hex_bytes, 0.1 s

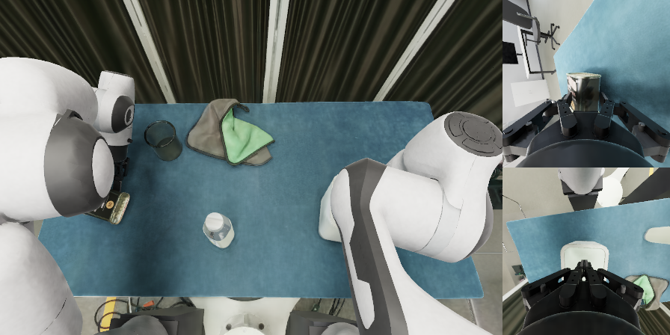R 257 635 173, -1 100 -1, -99 0 16, 1. L -404 816 274, -23 68 -70, 20 74 65, 58. Camera 869, 0 92 39, 100 0 0

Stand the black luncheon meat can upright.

800800800800800800FFD8008008008038097EFCAC
